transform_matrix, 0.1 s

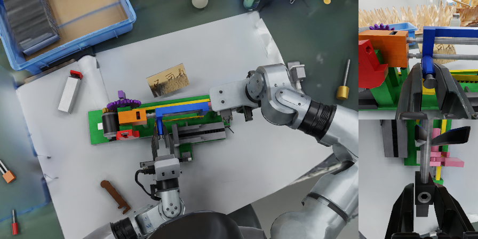R 273 -174 92, 2 17 -99, 99 -15 0, 20. L 270 13 88, 99 -16 -1, -16 -98 -9, 14. Camera 155 4 824, 17 -5 -98, -30 -95 0
right matrix: 0.150 0.988 0.025 0.273 0.974 -0.152 0.168 -0.174 0.170 -0.001 -0.985 0.092; gripper: 0.020
left matrix: -0.005 -0.159 0.987 0.270 -0.087 -0.984 -0.159 0.013 0.996 -0.086 -0.009 0.088; gripper: 0.014

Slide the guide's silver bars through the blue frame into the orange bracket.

right matrix: 0.143 0.989 0.033 0.275 0.974 -0.147 0.170 -0.169 0.173 0.008 -0.985 0.093; gripper: 0.000
left matrix: -0.005 -0.159 0.987 0.269 -0.085 -0.984 -0.159 0.013 0.996 -0.085 -0.008 0.088; gripper: 0.000
